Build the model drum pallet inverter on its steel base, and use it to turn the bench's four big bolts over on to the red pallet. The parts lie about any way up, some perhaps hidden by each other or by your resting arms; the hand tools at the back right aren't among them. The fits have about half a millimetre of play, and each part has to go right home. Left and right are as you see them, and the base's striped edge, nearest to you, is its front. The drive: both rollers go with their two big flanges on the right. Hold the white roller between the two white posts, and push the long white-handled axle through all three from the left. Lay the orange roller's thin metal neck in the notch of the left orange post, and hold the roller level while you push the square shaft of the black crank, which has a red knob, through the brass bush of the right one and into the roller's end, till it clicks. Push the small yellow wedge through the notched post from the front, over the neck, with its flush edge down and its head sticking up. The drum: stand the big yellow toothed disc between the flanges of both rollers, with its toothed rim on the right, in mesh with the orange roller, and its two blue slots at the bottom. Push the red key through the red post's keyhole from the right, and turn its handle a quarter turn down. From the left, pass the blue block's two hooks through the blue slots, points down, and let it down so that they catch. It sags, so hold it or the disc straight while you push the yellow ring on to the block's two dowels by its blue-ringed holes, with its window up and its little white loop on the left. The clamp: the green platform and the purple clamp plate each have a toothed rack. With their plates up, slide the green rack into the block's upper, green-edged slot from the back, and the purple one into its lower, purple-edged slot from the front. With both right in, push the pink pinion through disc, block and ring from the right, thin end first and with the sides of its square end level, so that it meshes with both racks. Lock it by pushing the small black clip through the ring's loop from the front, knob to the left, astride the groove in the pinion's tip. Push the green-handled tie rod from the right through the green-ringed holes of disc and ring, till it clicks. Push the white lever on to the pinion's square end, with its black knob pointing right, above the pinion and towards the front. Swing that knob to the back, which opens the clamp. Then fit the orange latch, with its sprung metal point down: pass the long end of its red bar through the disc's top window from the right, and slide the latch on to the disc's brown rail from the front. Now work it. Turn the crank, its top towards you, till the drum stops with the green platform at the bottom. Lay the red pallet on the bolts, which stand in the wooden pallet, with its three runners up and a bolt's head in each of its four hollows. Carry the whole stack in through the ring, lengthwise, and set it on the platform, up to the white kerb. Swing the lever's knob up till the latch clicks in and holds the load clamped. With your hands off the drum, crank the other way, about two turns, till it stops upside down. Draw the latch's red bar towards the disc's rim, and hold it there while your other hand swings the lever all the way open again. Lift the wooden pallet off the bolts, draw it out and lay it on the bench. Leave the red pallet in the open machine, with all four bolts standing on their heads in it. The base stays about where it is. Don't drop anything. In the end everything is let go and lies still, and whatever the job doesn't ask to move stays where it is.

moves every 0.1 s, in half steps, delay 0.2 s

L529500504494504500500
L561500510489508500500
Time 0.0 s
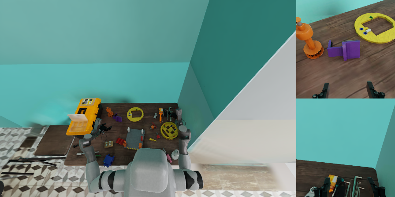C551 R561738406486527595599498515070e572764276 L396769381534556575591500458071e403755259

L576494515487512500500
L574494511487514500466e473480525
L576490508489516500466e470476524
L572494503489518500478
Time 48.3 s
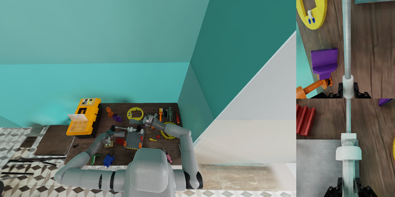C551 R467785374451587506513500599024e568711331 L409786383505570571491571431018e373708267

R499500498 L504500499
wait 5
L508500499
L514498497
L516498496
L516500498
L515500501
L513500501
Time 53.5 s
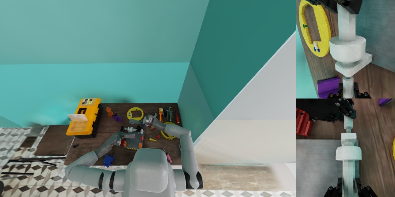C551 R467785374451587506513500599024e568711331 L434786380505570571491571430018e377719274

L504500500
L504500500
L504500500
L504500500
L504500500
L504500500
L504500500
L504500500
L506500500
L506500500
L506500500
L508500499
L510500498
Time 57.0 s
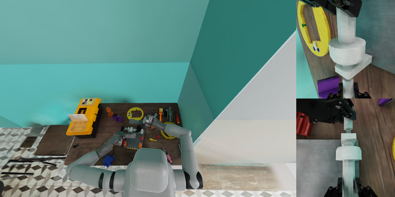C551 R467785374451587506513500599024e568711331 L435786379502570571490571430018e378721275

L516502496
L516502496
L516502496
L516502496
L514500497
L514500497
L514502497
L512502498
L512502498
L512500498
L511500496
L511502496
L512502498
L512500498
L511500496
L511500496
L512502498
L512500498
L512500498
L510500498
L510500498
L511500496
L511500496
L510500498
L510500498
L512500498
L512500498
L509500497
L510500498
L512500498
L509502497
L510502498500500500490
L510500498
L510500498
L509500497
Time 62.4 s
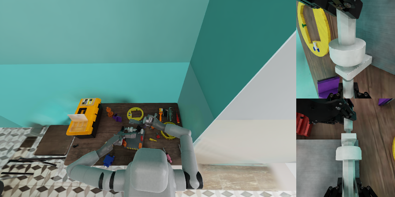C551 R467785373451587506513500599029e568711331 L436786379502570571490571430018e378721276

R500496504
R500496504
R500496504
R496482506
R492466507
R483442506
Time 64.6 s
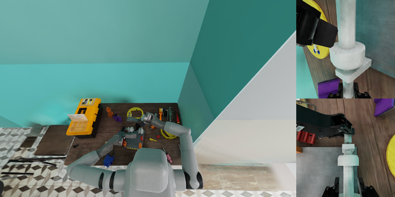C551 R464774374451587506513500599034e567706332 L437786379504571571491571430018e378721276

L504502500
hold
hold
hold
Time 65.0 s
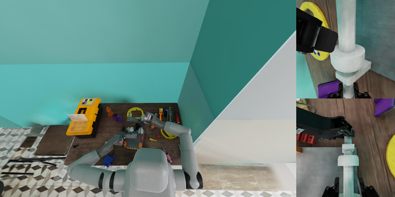C551 R464774374451587506513500599034e567706332 L438786379504571571491571430018e378722276

hold
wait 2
L498500501502500499514
L498500501502500499512
L497500499500500500509
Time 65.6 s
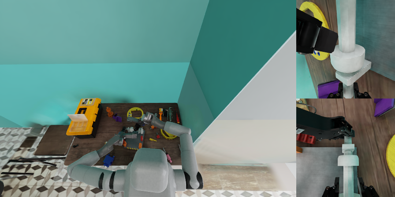C551 R464774374451587506513500599034e567706332 L438786379504570571491571430019e378722276

L491502499
L492502501
L490502502
L490502502
L490490491
L488480479
L487464464
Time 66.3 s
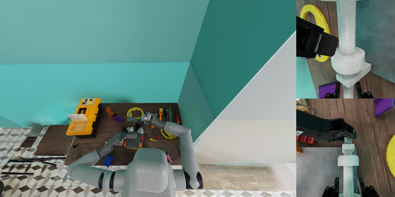C551 R464774374451587506513500599034e567706332 L440785378506570571491571430028e378720275

L485456454
L507460450495504491500
L526470450487508483500
L520480467491506486500
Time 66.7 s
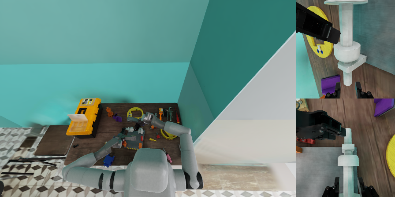C551 R464774374451587506513500599034e567706332 L441778369509572569492570429028e375714271

L521476471491510488495
L531470463484516487495
L519472476490512491500
L520470484492512495500
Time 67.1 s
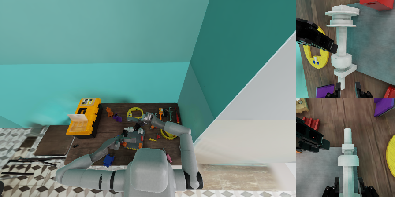C551 R464774374451587506513500599034e567706332 L449773360525577559493562422024e373707267

L535470472483518494500
L523472487490512495500
L524474489490512495500
L541478472481518494500
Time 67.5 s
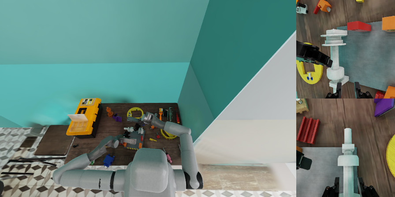C551 R464774374451587506513500599034e567706332 L455768355534580549488556418024e372705267

L527480488488512496500
L530486489488506496500
L543492473480508497500
L545490477483508495500
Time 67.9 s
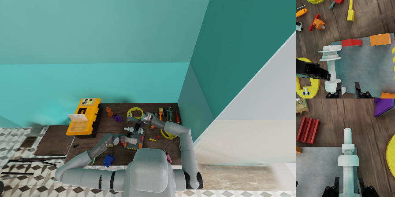C551 R464774374451587506513500599034e567706332 L463766348541584534481545413024e374708271

L544496480483502494500
L548508469478498493500
L552508468478498493500
L551514466478496493500
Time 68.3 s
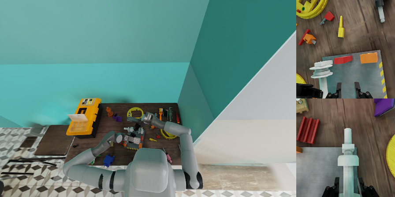C551 R464774374451587506513500599034e567706332 L474765342546586520479533408024e377716279

L553520465480494492500
L553524464480494492500
L551532464479492491500
L548538463481492488500
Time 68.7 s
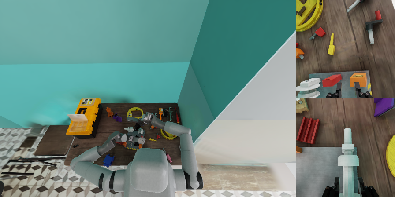C551 R464774374451587506513500599034e567706332 L485768334551586509483520404024e382723285

L546542462481492488500
L542548463483492487500
L541552466484492487500
L535550468485492488500
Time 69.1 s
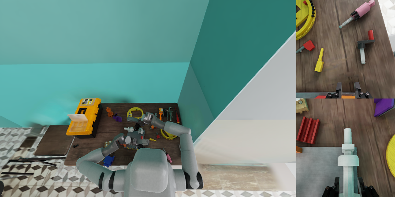C551 R464774374451587506513500599034e567706332 L496775327559581502489511401024e386731285

L521536477489496493500
L513532483492498495500
L513532489493498494500
L512534485493498494500
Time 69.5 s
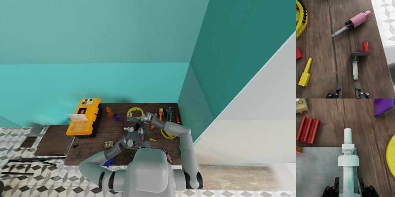C551 R464774374451587506513500599034e567706332 L502781322565576499492505400024e388737281

L509530488493498494500
L505526490494498496500
L502522495
L502518495497498497500
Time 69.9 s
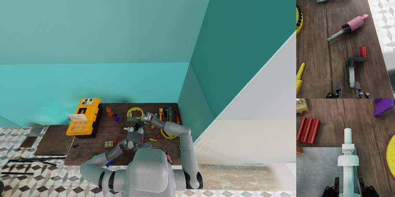C551 R464774374451587506513500599034e567706332 L505786320569573497493502400024e389739279

L502518495
L500520496496498500500
L500518496497498499500
L499514498
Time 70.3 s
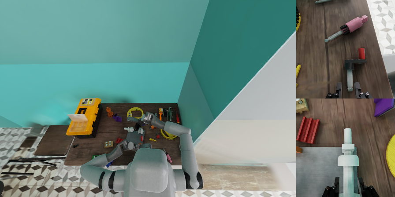C551 R464774374451587506513500599034e567706332 L506788319570571496493501400024e390740277

L495512498
L494508502
L494508502
L494508502
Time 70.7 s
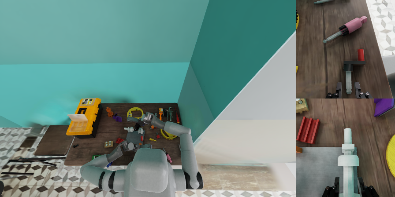C551 R464774374451587506513500599034e567706332 L507789318571570496493501400024e390740277

L494508502
L494508502
L494506502
L496504501
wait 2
L508516497500500494500
L516526496500502487500
L516530492498502488500
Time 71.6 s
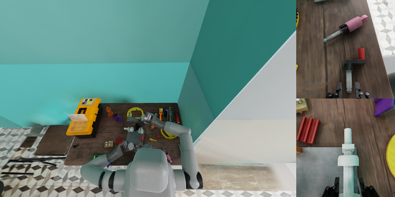C551 R464774374451587506513500599034e567706332 L507790319572569496494502400024e390741276

L515524494498502490500
L509516497
L508512499
L510508498
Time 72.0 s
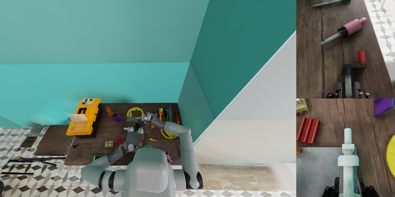C551 R464774374451587506513500599034e567706332 L510795317577564495492501400024e391743275

L514508497
L512510498
L512510498
L509508501
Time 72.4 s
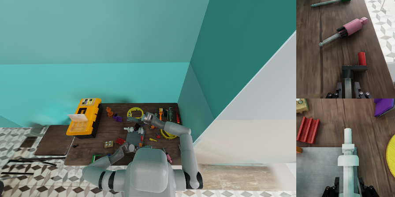C551 R464774374451587506513500599034e567706332 L512797317577564495492501400024e393744275

L506504500499500498477
L503502501500500500477
L500500500500500500488
L500500500500500500490
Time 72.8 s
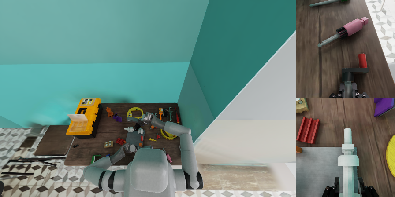C551 R464774374451587506513500599034e566707332 L513798317577564494492501400012e394745275

L500500500500500500490
L500500500500500500490
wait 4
R477490485494508507500
R454480468490514512500
R447478460488512513500
R445482461485512518500
R442482464486516524500
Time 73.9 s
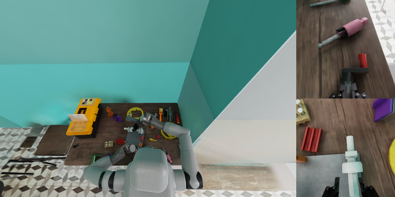C551 R457771369446584506521506598034e565711331 L513798317577564494492501400012e394745275

R449488465484516527500
R454490468485516529500e508548482
R465492479486518531500e517544481
R478494487489516528500
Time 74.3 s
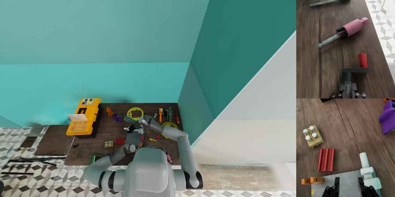C551 R446767363432573506530521593034e565721328 L513798317577564494492501400012e394745275

R488496491487518528500
R493496494487518528500
R506498498486518526500
R515496499486518526500
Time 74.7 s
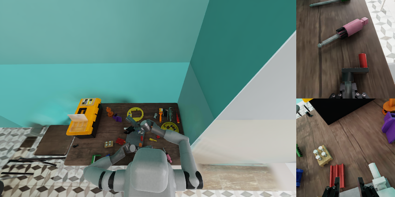C551 R442764362419558510535534587034e569730323 L513798317577564494492501400012e394745275

R524496502489518523500 L491472505504500500490
R529500502490516519500 L482442509509502501490
R529498502492514518500 L480428516511504500490
R537498503494514517500 L473432520515504501490
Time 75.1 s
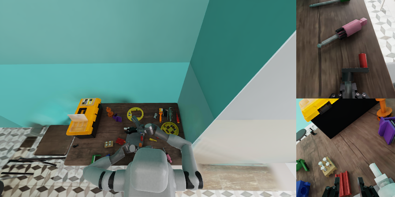C551 R446763362412545516538547579034e576738316 L512793317577564495491503400012e392743275

R548498502492514518500 L468434524518506502490
R550498503491516516500e542530451 L465434526518506504490
R560496501493516515500e546528447 L466434530522508502490
R568494499494514517500 L464436530523510504490e478468499
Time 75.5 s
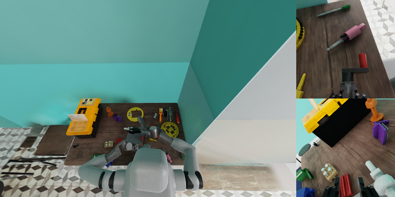C551 R454761363409534523540556573034e585743308 L506781320576566499487513402012e387736276

R572496499495514515500 L464438530523510504490e480470499
R573498496496512512500 L469440533524510502490
R574496492498508511500 L469446533523512504490
R572498493499508509500 L471450532521512505490
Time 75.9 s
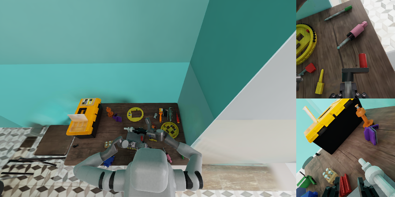C551 R467759363408525531539562567034e595745298 L499769325574567503479527406012e383730277

R571496489500506506500 L476454534523512504490
R571496485500504506500 L476458534523512504490
R570496487502504506500e547484449 L478460534521512505490
R570496481503500503500e545480449 L481464535521514505490
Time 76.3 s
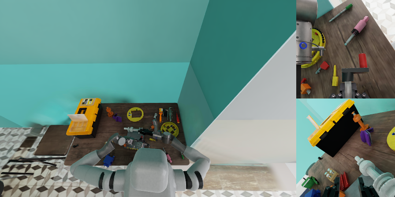C551 R481757360408519534538565566034e606742289 L495760330572569505469539413012e380725278

R570494476505498502500 L483468534521516505490
R569496479507498502500 L485470533518514504490
R564494472508496497500 L491470533520514503490
R563492464509492495500 L491472533520516503490
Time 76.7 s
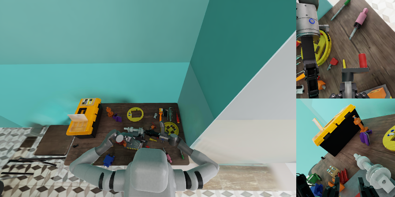C551 R494755356407514534535563569034e616736280 L491755336570571507458548423012e380723281

R560490465509490497500 L492476531518514504490
R536500482505496496500 L495476538523518504490e503486526
R513504495 L497474539525524504490e505484532
L497480544525524506490
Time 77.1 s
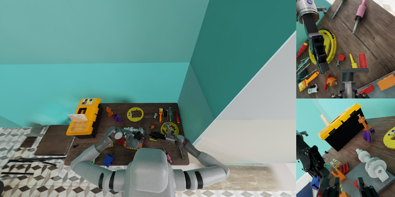C551 R505753350406515530533559574034e623728275 L489751342569572508448557437012e382722285

L501486544525524506490
L509492541525526504490
L512494538522524502490e515490535
L509496524513514501490e505480524
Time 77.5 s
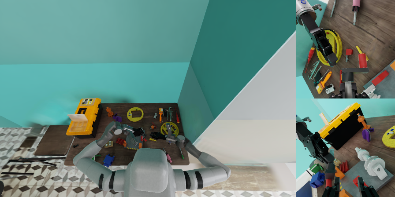C551 R505753350406515530533559574034e623727274 L489748350568573508436565459012e384721292

L508502516509508501490
L511508513509508501490
L515510512507508502490
L514506510506508500490
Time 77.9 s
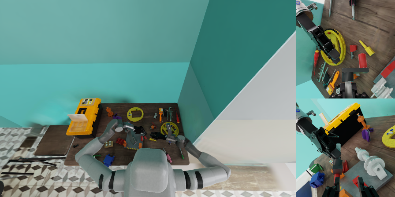C551 R505753350406515530533559574034e624727274 L491749354568573509432567470012e386720296

L512504509506506500490e502486512
L510506509506506500490e500482511
L505506509507506502490
L505504509505504502490
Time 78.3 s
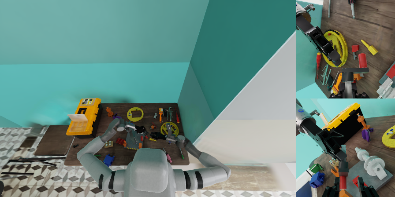C551 R505753350406515530533558574034e624727274 L494751355568572508431568477012e388720298

L506500504
hold
hold
hold
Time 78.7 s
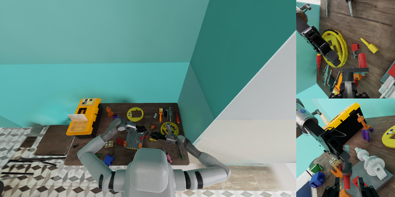C551 R505753350406515530533558574034e623727275 L495752356568573508430568479012e388719299

hold
R485502506
R471504508501500497500
R468504505
R474504505
R481504505500500500500
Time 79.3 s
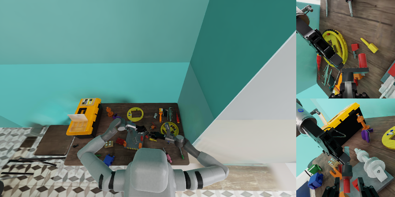C551 R501753351406516530534557575034e621730276 L495752357568573508429568480012e388719300

R484504504
R484506502
R484506504
R484506504
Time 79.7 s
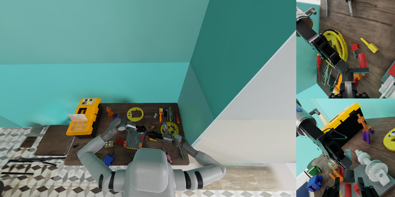C551 R498754352406516531534557575034e619733278 L495752357568573508429568480012e388719300

R486506503
R492504501499500498466
R496504500499500498466
R497502499500500500479
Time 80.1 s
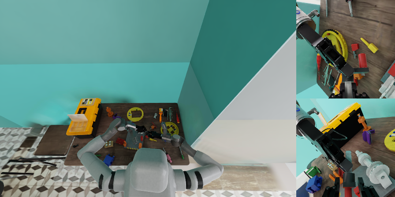C551 R495754353406516531534557575022e618734279 L495752357568573509429568480012e388719300

R500504500500500500479
R500504500499500498479
R499502498
R499504498
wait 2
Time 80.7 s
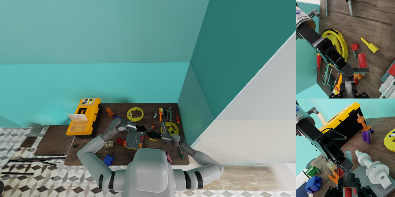C551 R495754353406517531535557575022e618734279 L495752357568573509429568480012e388719300

hold
hold
L499500498500500500514
L499500498500500500512
L500500500500500500509
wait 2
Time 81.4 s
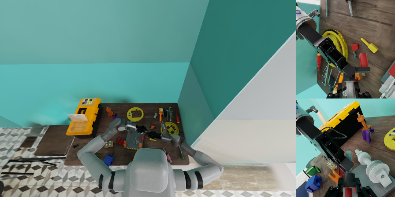C551 R495755353406517531535557575022e618734279 L495752356568573508429568480022e388719299

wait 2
L484484497
L469468497
L455454499
L450448497
L457456499
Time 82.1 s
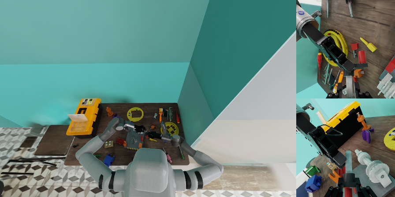C551 R495755353406517531535557574022e618734279 L490746356568573508430568479022e386716297

R506514487507492491490 L477478502
R512528474515486477490 L494494500e492476496
R518536468517484470490 Le493476498
R517530464517482472490
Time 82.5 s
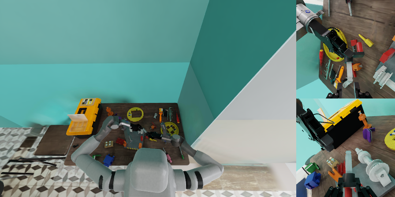C551 R496758351407523527535550579022e619733280 L485740356568572509430568480022e383712295

R518532463516480473490
R521532465516480473490
R519532465516482473490
R517534464516482473490
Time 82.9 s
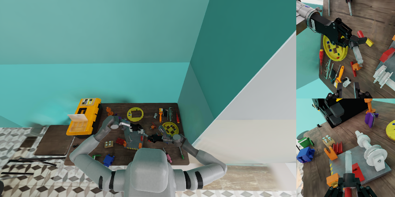C551 R501765344410539519532532589022e621728280 L484741356568573509430568480022e382710295

R513536461516482473490 Le496484500
R512538464516482473490 Le496482500
R506542464516480473490
R501542468514482474490
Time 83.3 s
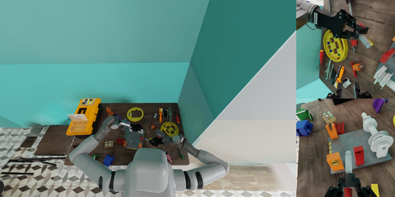C551 R504773337417555513525515596022e623725281 L484741355568573509430568480022e382709294

R495524476507488485490
R486518484505492492490
R484522491505494492490
R483520489504494494490
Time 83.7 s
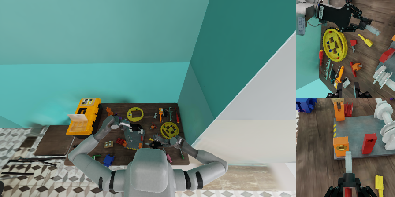C551 R504780333425565511518504598022e622726283 L484741355568573509429568480022e381708294

R487516494502496495490
R490516495502498495490 Le497488499
R490514497503498497490 Le497486499
R492514495500496496490
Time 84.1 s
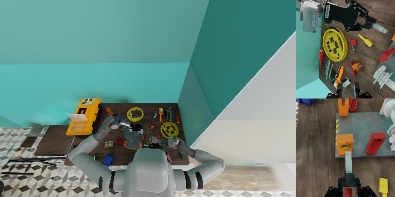C551 R502783332427568511515501599022e619728285 L485741355568573509430568480022e381707294

R492514495500496496490
R490510497503498497490
R495508498
R499502496
